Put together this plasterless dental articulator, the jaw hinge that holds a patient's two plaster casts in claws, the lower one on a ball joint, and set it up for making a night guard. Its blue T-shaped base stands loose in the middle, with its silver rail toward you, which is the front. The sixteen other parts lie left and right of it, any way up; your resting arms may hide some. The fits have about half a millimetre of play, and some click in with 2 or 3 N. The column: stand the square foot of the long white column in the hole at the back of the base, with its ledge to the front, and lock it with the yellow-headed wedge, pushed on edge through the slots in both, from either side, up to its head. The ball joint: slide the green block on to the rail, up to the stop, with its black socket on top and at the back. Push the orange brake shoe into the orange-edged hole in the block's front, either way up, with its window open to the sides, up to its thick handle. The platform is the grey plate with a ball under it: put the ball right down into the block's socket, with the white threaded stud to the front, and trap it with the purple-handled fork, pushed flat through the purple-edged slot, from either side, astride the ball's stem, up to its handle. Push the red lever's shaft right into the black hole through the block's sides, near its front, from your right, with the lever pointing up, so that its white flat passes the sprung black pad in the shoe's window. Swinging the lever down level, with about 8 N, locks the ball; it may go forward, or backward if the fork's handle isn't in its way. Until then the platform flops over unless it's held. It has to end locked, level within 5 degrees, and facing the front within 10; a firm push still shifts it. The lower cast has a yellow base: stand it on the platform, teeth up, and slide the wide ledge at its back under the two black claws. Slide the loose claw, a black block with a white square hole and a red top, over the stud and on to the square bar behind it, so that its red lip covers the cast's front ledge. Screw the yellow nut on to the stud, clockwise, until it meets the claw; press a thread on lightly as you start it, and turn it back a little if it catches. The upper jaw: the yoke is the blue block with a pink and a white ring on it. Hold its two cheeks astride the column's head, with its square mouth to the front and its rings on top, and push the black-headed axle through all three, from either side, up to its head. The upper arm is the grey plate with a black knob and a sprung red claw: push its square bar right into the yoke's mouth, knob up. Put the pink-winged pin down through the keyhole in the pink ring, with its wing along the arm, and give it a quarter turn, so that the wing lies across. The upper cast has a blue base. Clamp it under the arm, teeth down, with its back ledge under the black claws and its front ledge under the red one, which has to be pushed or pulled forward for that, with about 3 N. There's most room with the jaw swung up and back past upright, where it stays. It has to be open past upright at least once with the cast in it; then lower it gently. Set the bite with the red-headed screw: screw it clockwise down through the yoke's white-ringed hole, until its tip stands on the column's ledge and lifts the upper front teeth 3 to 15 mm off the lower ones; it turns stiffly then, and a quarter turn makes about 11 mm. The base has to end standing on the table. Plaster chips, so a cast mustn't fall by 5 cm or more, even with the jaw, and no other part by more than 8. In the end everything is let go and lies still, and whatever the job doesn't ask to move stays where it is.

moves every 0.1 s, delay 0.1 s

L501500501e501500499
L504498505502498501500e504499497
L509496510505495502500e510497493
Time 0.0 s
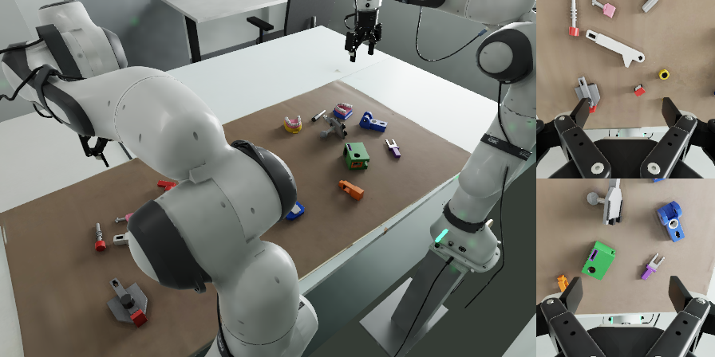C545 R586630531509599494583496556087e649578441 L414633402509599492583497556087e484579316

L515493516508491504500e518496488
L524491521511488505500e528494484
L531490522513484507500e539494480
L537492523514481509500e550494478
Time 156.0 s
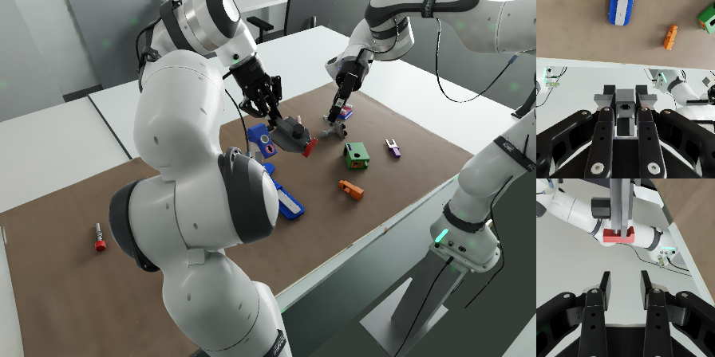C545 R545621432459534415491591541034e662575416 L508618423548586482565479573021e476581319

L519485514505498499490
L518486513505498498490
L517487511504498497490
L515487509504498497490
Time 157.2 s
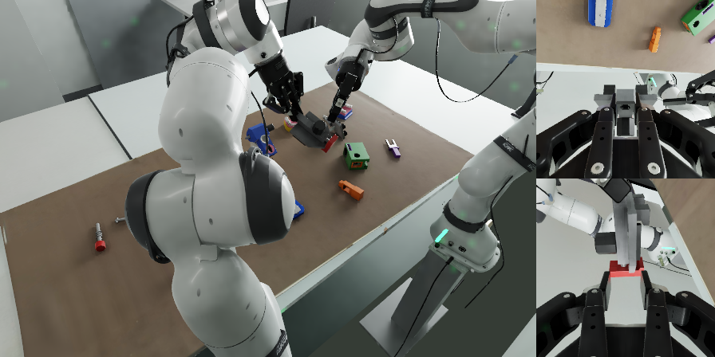C545 R545621432459534415491591541034e662575416 L520619428546588488564477573021e481580320

L499490502502499496490
L499490502502499496490
L499490502501499496490
L500491500501499497490
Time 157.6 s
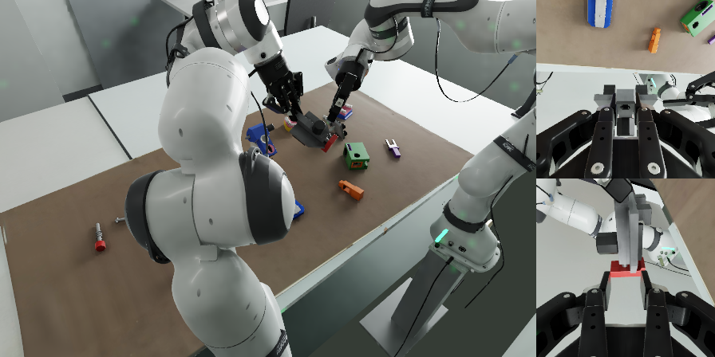C545 R545621432459534415491591541034e662575416 L520619429546588489564476573021e481580320

L500491500501500497490
L501492500
L501494499
L501496499
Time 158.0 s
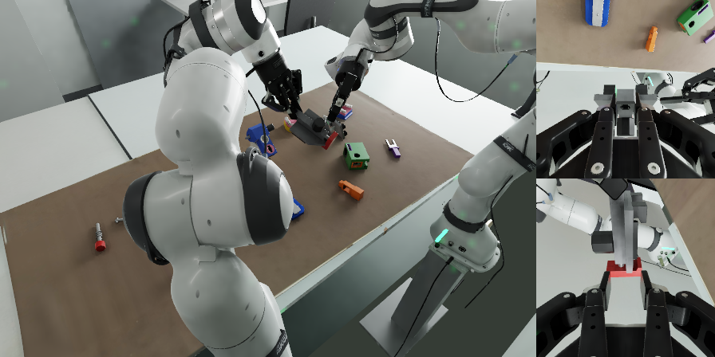C545 R545621432459534415491591541034e662575416 L520617429548587489563474574021e480580320

L501499499
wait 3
R498502495
R496504490501500501500
R494506485
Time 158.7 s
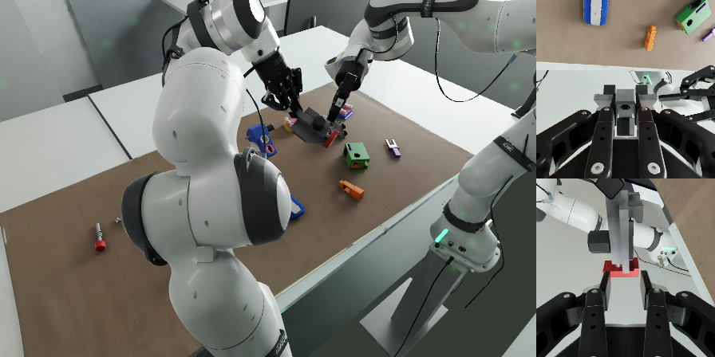C545 R544621432459534415491591541034e662575416 L520616429549587490563473573021e480580320

R492508483
R492510482502501501500
R493511483
R495510486
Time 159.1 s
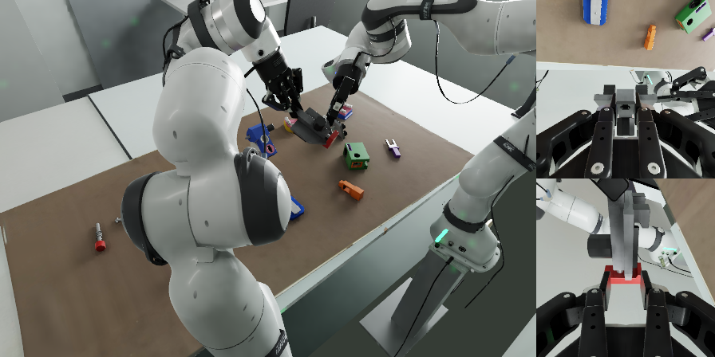C545 R542622427460534415489591541034e662575416 L520616429549587490563473573021e480580320

R496509489
R497508490501503501500
R498507492501503501500
R498507491
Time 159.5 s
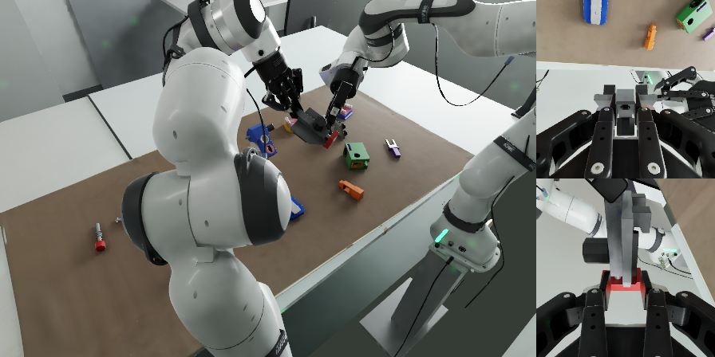C545 R541623425460534415489590541034e662575415 L520616428549587489563473573021e480580320

R498507490
R499506490
R500505492
R501505494
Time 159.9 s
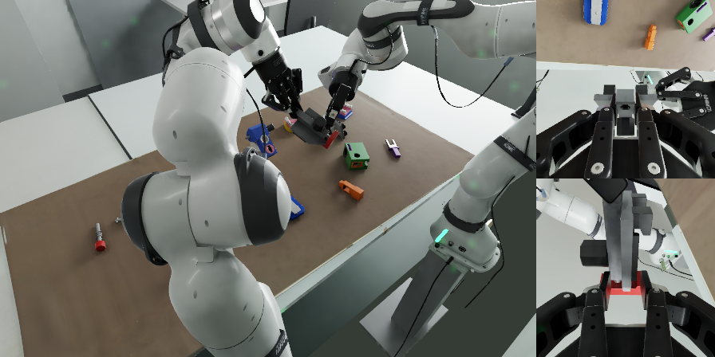C545 R539624423460533415488591541034e662575415 L520616429549587489563473573021e480580320

R502504496502503500500
R502504496502503500500
R502504496502503500500
R503503496
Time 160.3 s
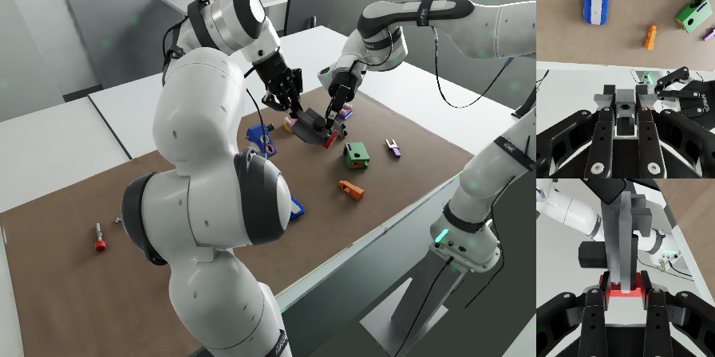C545 R539625423459534415489590541034e662575415 L520616429549587489563473573021e480580320

R503501497
R503500498
hold
hold
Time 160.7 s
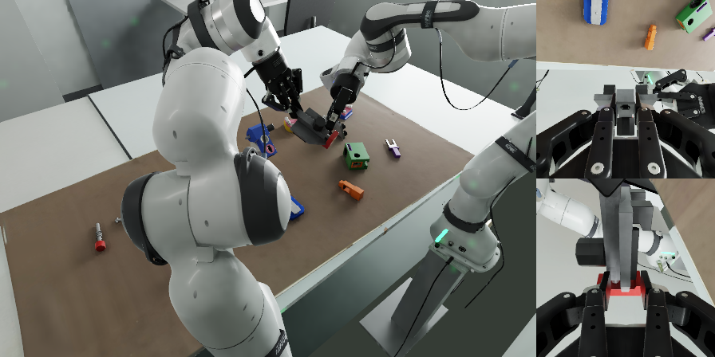C545 R540625421458535416489590543034e664575413 L520616429549587489563473573021e480580320

hold
R498500502
R498500502
R498500502
R498500502
R498500502
R498500502
R498500502
R499500501499499500466
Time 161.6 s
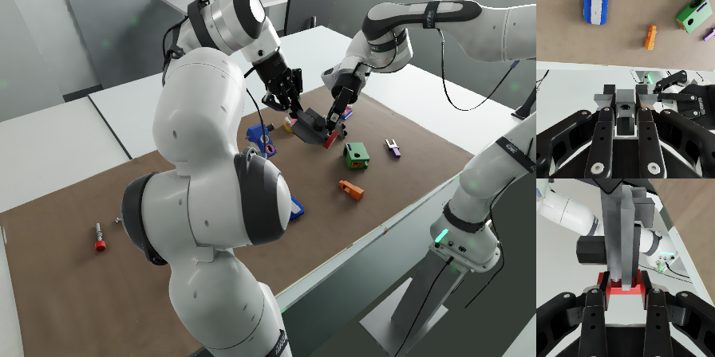C545 R540625421457535417489590543034e664575412 L520616429549587489563473573021e480580320

R499499501499499500466
R499499500499499500466
R499498500500499500481
R500498500500499500490
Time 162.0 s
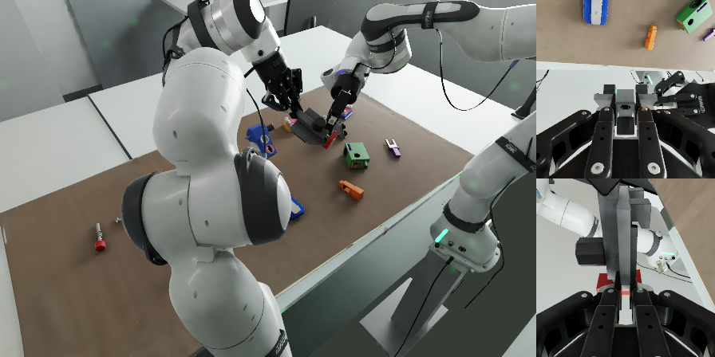C545 R540626422457535416490590543010e664575413 L520617429549587489563474573021e480580320

R500498500500499500490
R501498500500499500490
R501498500
hold
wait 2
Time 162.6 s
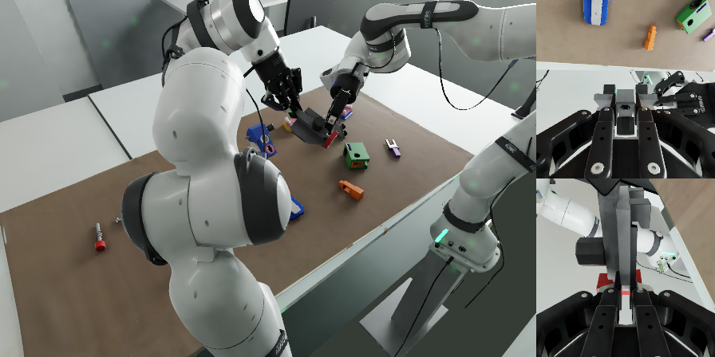C545 R540626422457534416489590542010e663575413 L519616429549587490563473573021e480580320

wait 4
L500501499500500500514
L500501499500500500512
L500501499500500500512
L499501500500500500506
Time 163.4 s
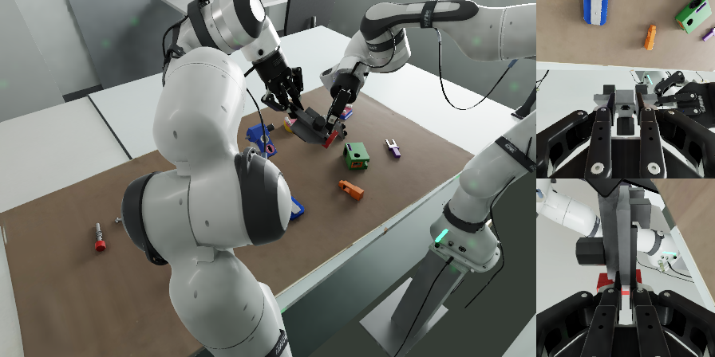C545 R540625422458534416489590542010e663575413 L520616429549587490563473573027e480580320

R501503500 L498502500
R501504500 L497501500
R501505500 L496501500
R501504500 L497500500
R501504500 L497500500
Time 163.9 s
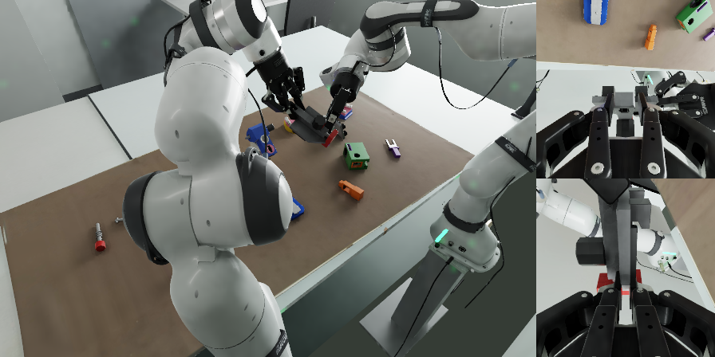C545 R540625422458534416489590542010e663575413 L520616429548587489563474573033e480580320

R501503500
R501502499
L497493501
L494487501
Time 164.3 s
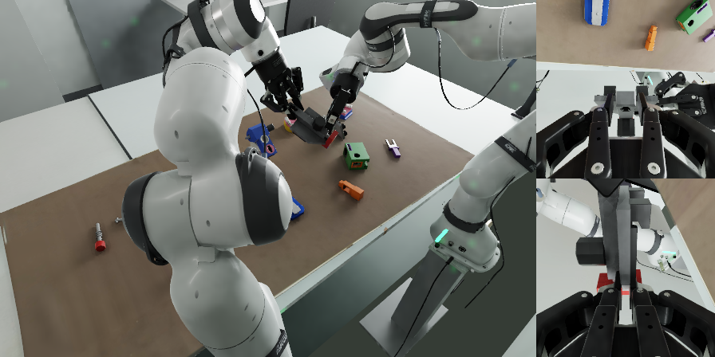C545 R540625422458534416489590542010e663575413 L519617429548587489563474573033e480580320

L487473503
L483463503
L487465504
L496473503
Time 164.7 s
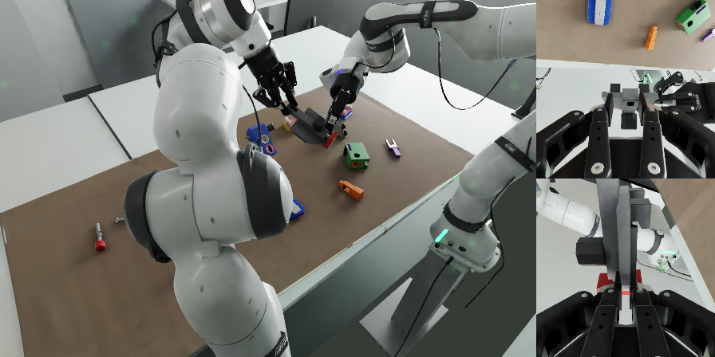C545 R540626422458534416489590542010e663575413 L514612429550586489562474574033e480581322

R501513506501502504490 L497471501501500504500
R503526512500504507490 L492468500499499507500
R504527512500503508490 L489471500498498507500
R503533510499503509490 L488476500497496509500
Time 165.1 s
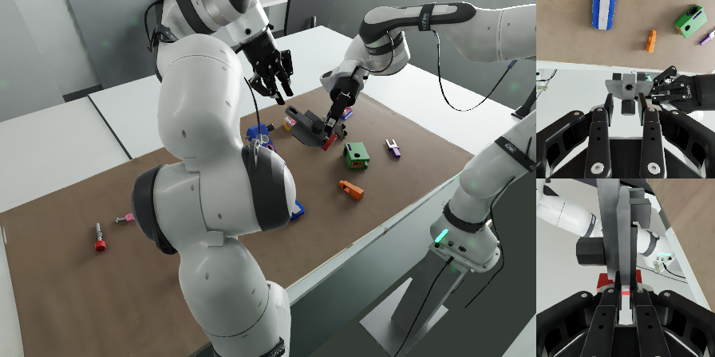C545 R540630423456535417488589544010e663575413 L512605430545589490563477574033e481582326

R499535507498504509490 L485483501495495509500
R494539505497504510490 L482489501494493511500
R493529503497503509490 L488491501495495507500
R490531501497503508490 L487496502496494507500
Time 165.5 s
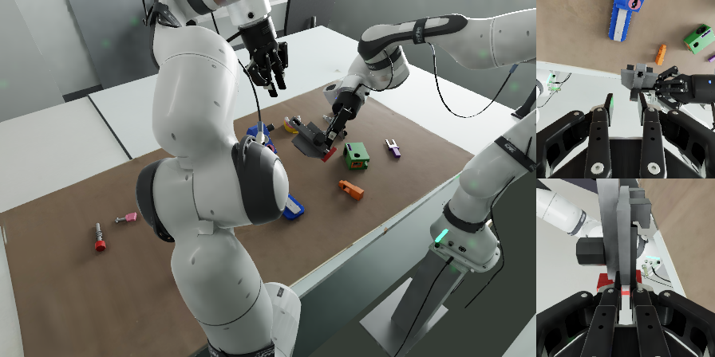C545 R542642425452534419485588546010e662575414 L507601430534594489562487577033e480584331

R487533500497503508490 L483500501496494510500
R486538499497503509490 L478502500496493513500
R488530498497502507490 L485500499497494510500
R487532498497502507490 L485504499497494510500
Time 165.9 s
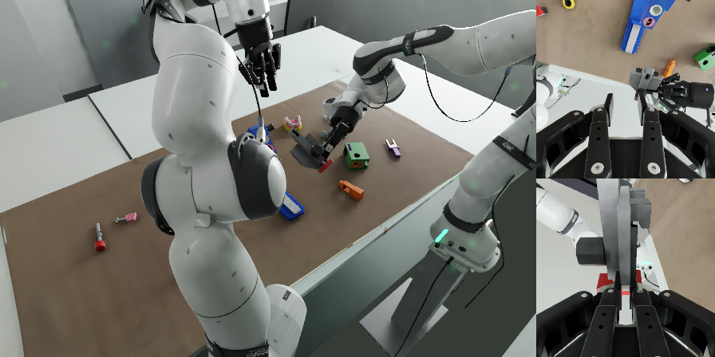C545 R541653426449531420481587546010e659575417 L501602430523596487559496581033e479585335

R485534499497503508490 L480509499497493511500
R483539499497503508490 L475514499497492514500
R486531498497503507490 L481512498497494511500
R485533499497503507490 L480517497497494513500
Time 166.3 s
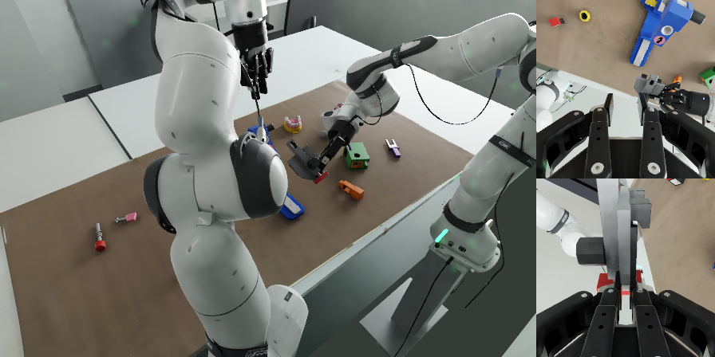C545 R539664426446529421478586546010e654575423 L495605431515598487554503584033e480585335

R483535500498503508490 L476520496498493516500
R481540500498503508490 L471525495498492518500
R484531499498503507490 L476520495499493516500
R481534501497503507490 L472523494500492517500
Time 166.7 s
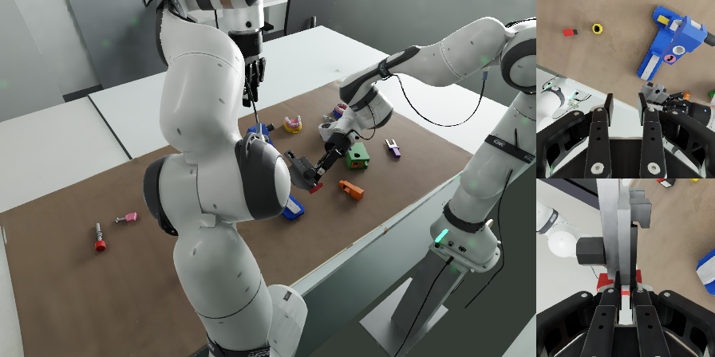C545 R536676426443527422475585547010e648577430 L490611431505599485549511586033e481584333

R478535503498504508490 L468526494500492518500
R475539505498504509490 L462531493500492520500
R477530504498503508490 L469525492499494517500
R474525507498504508490 L469526491499495517519
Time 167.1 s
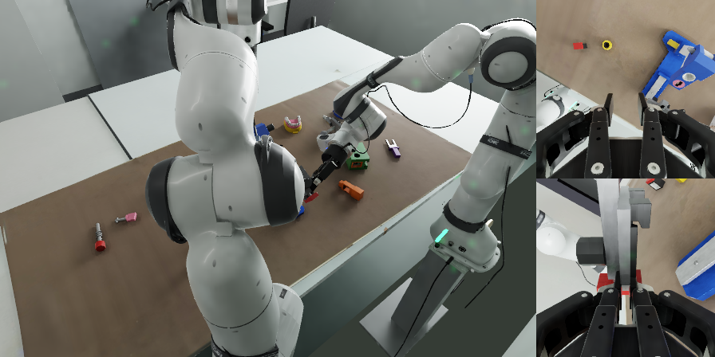C545 R534686426440524424472583548010e641579437 L482618431493599485541516590033e485582329

R471520511499505509490 L467528492500495517519
R469518514499505510490 L463531492501495518518
R474513511499504508490 L468525492500496516505
R477506511499503506490 L467525490500496516500
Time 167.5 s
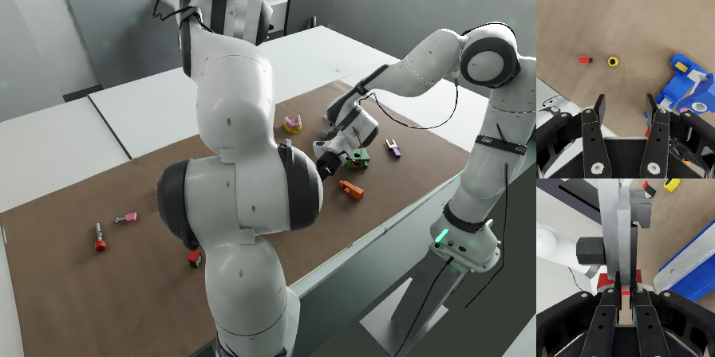C545 R529693429436520426469581549010e634583444 L474628431482597485533520592052e491580325

R479500512499503505490 L466526490500496517500
R480495514499503505490 L463529491501495518500
R483494512499503504490 L470523491501496515500
R487496509499503504490 L471524491501495515500
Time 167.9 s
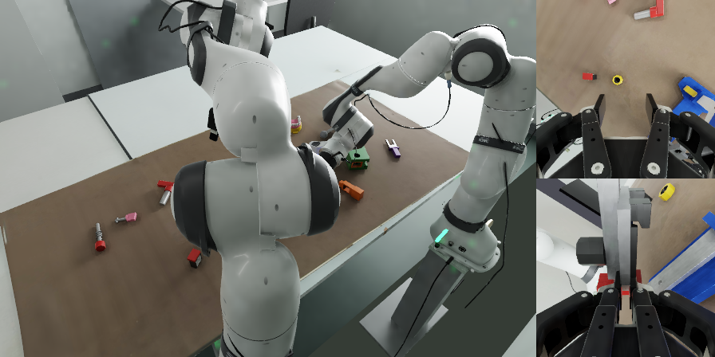C545 R525694431435519426467580549010e632585447 L466637430471594484527524593052e496579323

R490499506498502503490 L469525491502494516500
R491500505498502502490 L465529492503493517500
R491500505498502502490 L472523492502494514500
R491500505498502502490 L472524492502495514500
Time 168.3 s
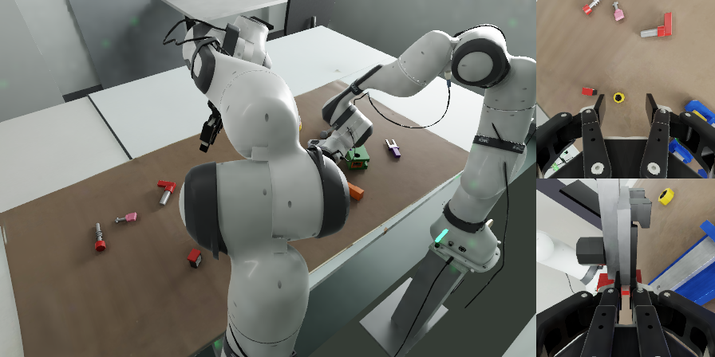C545 R525693432435518426467580550010e632585447 L459644429462591484521525594052e499579322

R492500504498502502490 L470524493503495515500
R495501502 L468528493504495516500
R497500500 L475522493503495513500
L475524493503495513500
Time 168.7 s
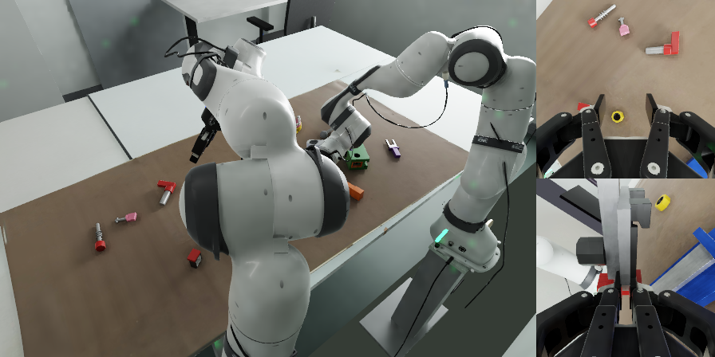C545 R522694434433517428467580549010e631586448 L449655428451586484513525596052e499579322

R500498499 L472524494504495514500
R501497499 L469529496504495515500
R501498499 L477526498504497511500
R501498499 L478530500504497509500
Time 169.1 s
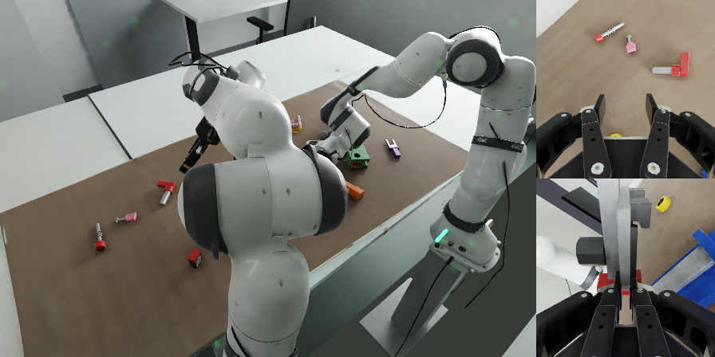C545 R522693434433516427466580549010e630587449 L440662425440578484505524597052e497579322

R501499499 L475532501505497509500
L471536501506496511500
L479532502505497507500
L479534502505497506500
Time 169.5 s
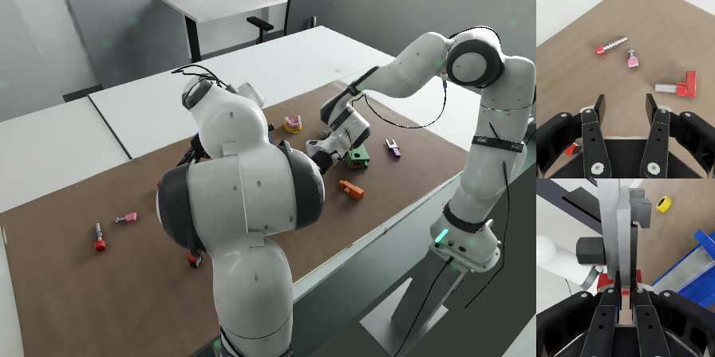C545 R522693433433516427466580549010e630587449 L432670424431570485500521598052e490580324

L477534502505497508500
L473535500506496511500
L481530500504496508500
L480532499504496509500
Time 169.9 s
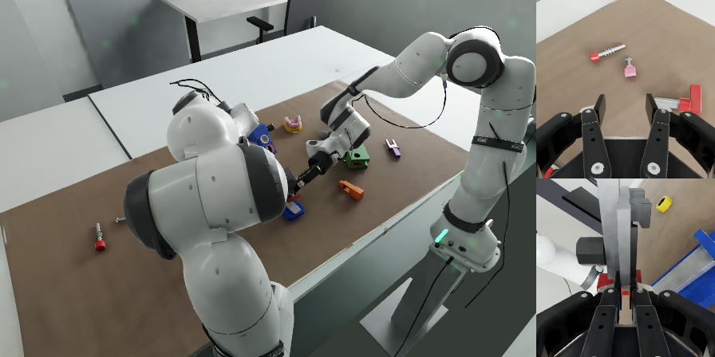C545 R522693433433516427466580549010e630587449 L424679424425565487496516599052e478583327

L476531500505496511500
L472533499506496513500
L479528499505497510500
L478530499505497510500
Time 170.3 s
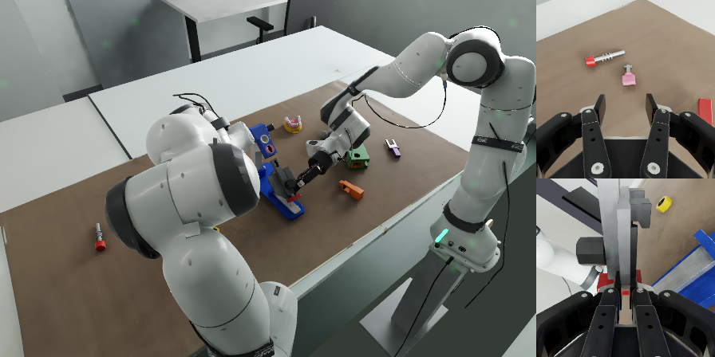C545 R522693433433516427466580549010e630587449 L416688423419558487492511599052e469587331

L474529499506497513500
L472529498506497514500
L478526498505497511500
R502501499 L482524499504498508500
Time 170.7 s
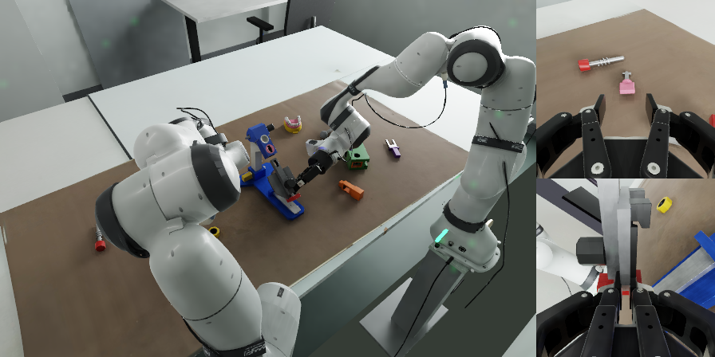C545 R522693433433516427466580549010e630587449 L408697422414549488489505599052e462592335

L483518500503499506500
L483513501502499505500
L485510502502499505500
L488508503502499504500
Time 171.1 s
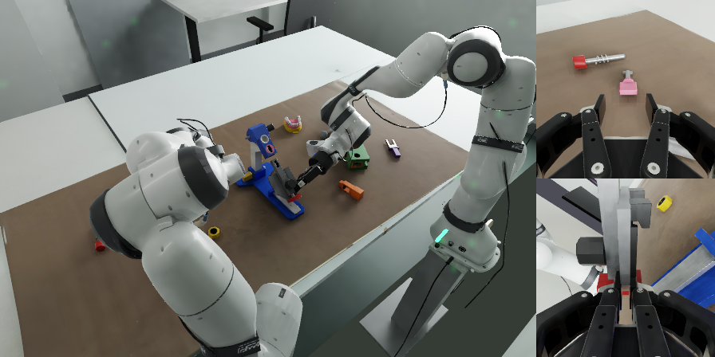C545 R522693433433516427466580549010e630587448 L403703421412546489489502599052e457596337

L490507504502499504500
L491506505501499503500
L490506504501499503500
L490506504501499502500
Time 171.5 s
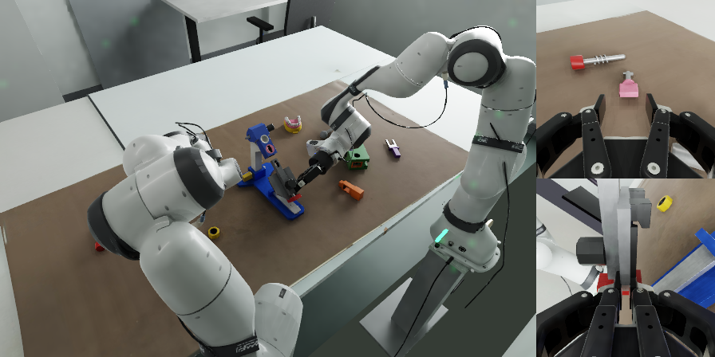C545 R523693433433516427466580549010e630586448 L401705421411544489489502599052e456597338

L490507504501498502500
L492505505501499502500
L495504505
L496502505
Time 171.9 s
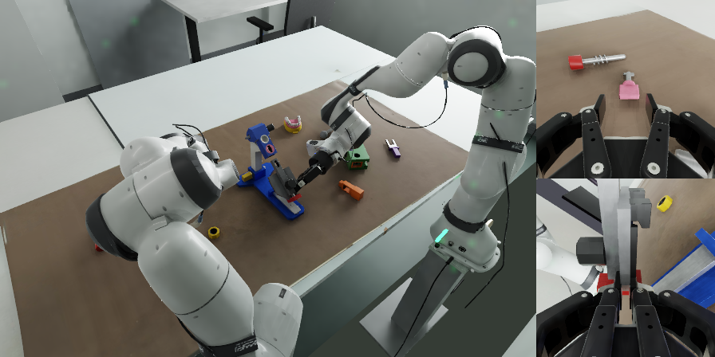C545 R523693433433516427466580549010e630586448 L398707420411544489488502599052e454598338

L497501505502499502500
L497500505502499503500
L497500505502499503500
L498501504
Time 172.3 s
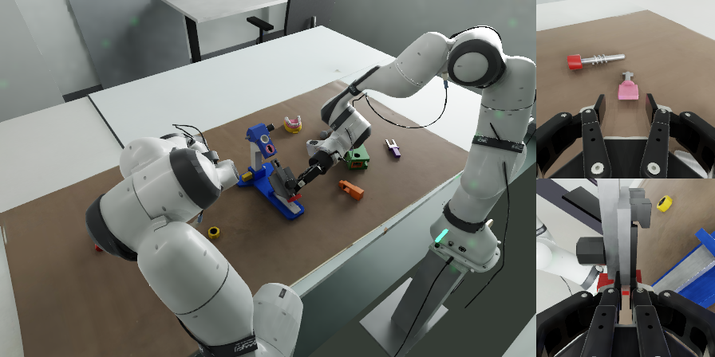C545 R523693433433516427466580549010e630586448 L398707421411544489488501599052e454599339

L499502503
L499501502
hold
hold
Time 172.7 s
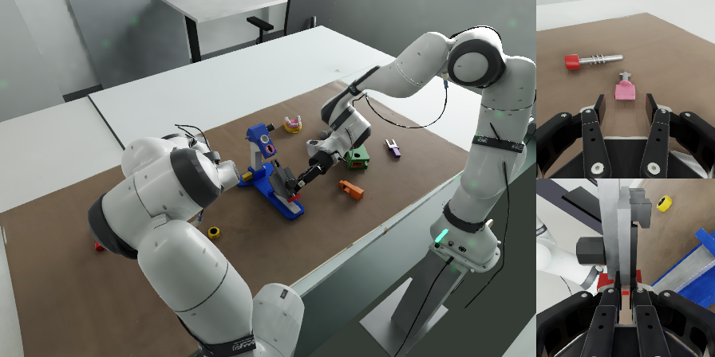C545 R523693433433516427466580549010e630586448 L398708422410542489488500599052e454600340

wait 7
R499499501499500501490
R499498502498500501490
R498498502
R498497503
R498496504
R497495504
R496495505
R496494505
R495493505
R496493505
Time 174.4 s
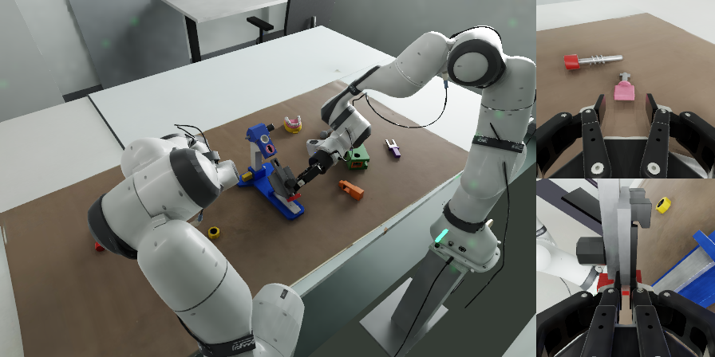C545 R522693434433516428466580549010e630586448 L397708422410542489487500599052e454600340

R496493505
R496493505
R496493505
R496493505
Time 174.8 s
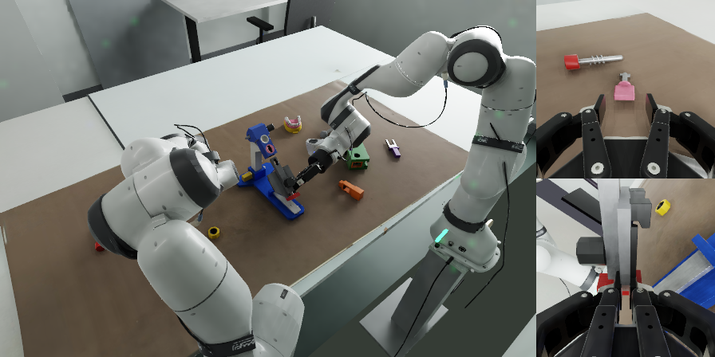C545 R522692434432516428466580550010e630586448 L397708422410542489487500599052e454600340

R496493505
R496493505
R497494505
R498494504
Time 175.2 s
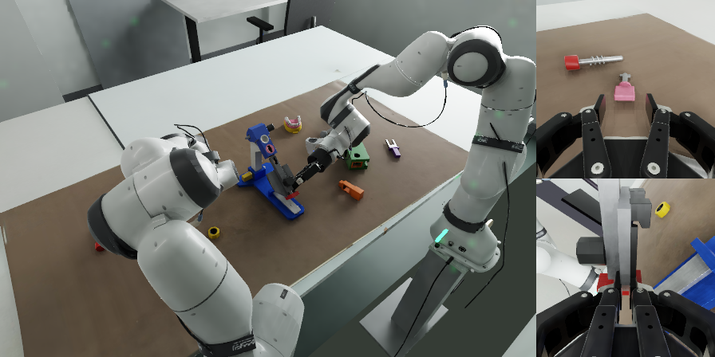C545 R521692435432516428466580550010e630586448 L397707422410542489487500599052e454600340

R498495504
R498495503
R498495503
R499496503
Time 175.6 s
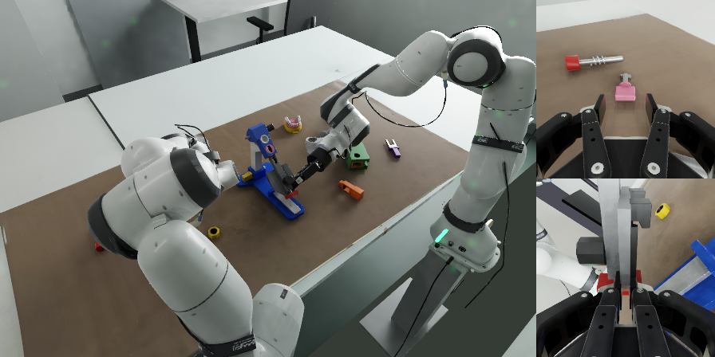C545 R521691436432515428466580549010e630586448 L398707422410542489487500599052e454600340

R500499502
hold
R502502500
R502502500
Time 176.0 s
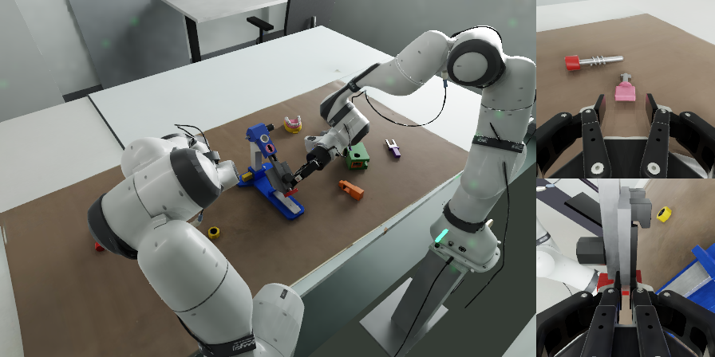C545 R520690436432514428466581548010e631586449 L398707422410542489487500599052e454600340

R501502500
R500502499
R500502499
R499502499
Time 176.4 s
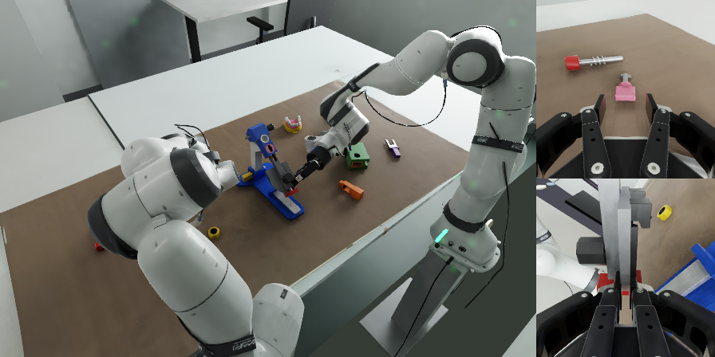C545 R521690436433514427465581548010e630587449 L398707422410542489487500599052e454600340

hold
hold
hold
hold
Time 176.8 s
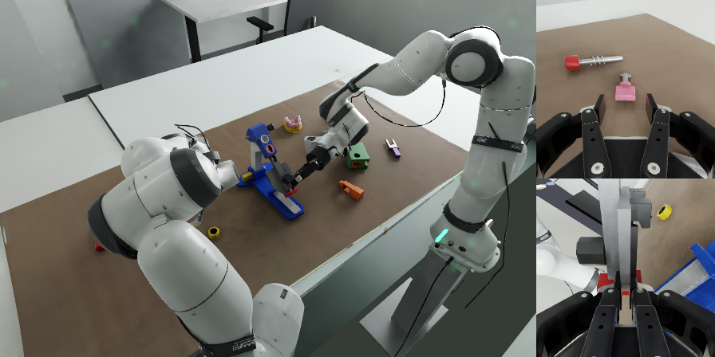C545 R520690436433514427465581547010e630587449 L398707422410542489488500599052e454600340

hold
R500499501
R500498503500499501490
R498496506
R496494508
R494492509
R494491509
